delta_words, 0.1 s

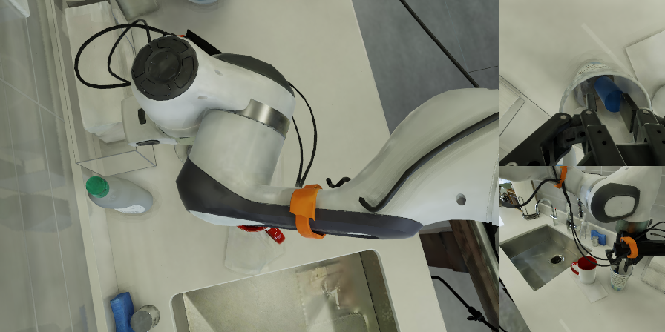R -79 765 180, 1 100 3, 83 1 -55, 26. Camera 889, 0 99 17, 100 0 0

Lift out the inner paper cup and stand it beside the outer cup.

R left 6 up 2 near 5 tipnear 1 ccw 1 tipleft 1 close 1
